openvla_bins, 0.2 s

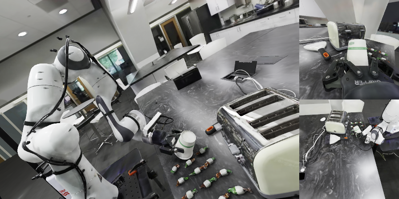R 161 196 638, 80 4 -60, -53 51 -68, 75. Camera 512, -47 -82 -31

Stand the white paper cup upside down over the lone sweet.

128 128 128 128 129 128 216
